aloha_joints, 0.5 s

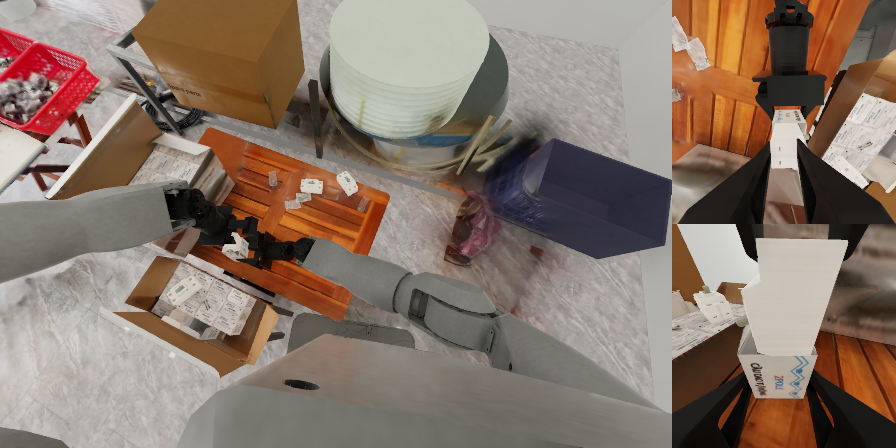R joints -30 2 89 50 -29 21 23, 323 391 66, -8 97 -21, 100 9 0, 57. L joints 50 84 -95 -115 9 30 41, 332 386 173, 1 -11 -99, -100 -9 0, 29. Torso joints -337. Base. Head 9 69. Camera 150 70 873, 35 6 -93, 16 -99 0
[0.879, 1.462, -1.651, -2.004, 0.164, 0.524, 0.708, 0.32, -0.518, 0.038, 1.558, 0.878, -0.513, 0.360, 0.410, 0.64, -0.337, 0.000, 0.000, 0.000, 0.155, 1.206]

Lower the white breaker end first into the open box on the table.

[0.854, 1.467, -1.662, -1.940, 0.219, 0.385, 0.659, 0.25, -0.518, 0.041, 1.558, 0.869, -0.513, 0.366, 0.412, 0.58, -0.337, 0.000, 0.000, 0.000, 0.155, 1.209]
